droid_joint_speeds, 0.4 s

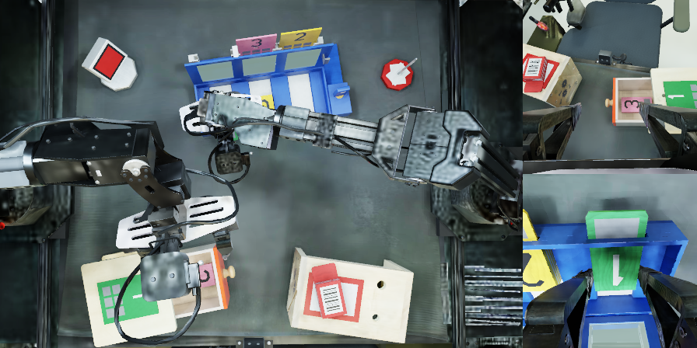R joints -14 43 -26 -10 69 -109, 168 61 27, 17 3 -98, -15 99 0, 44. L joints 6 -1 3 -42 80 89, -95 77 268, -65 -18 -74, -20 98 -7, 62. Camera -1 1 853, 5 -2 -100, 0 -100 2

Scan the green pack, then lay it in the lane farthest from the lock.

[0.03, -0.01, 0.02, 0.00, 0.00, 0.03, 0.39, 0.00, 0.00, 0.00, 0.00, 0.00, 0.00, 0.01]
